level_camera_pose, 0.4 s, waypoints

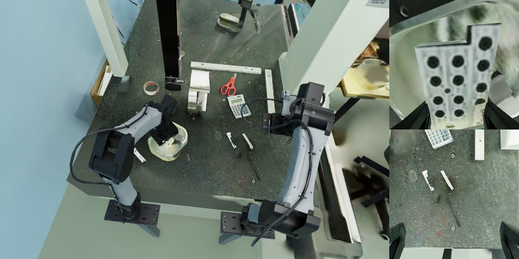R 302 627 397, 2 89 46, 100 2 -9, 98. L -104 852 468, 4 99 9, 77 -9 63, 54. Camera 932, 2 85 52, 100 -2 0
R575657349502589546600502491098 L474713367504599509577491563054

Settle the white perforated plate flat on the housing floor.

L474711369505599513575488565039
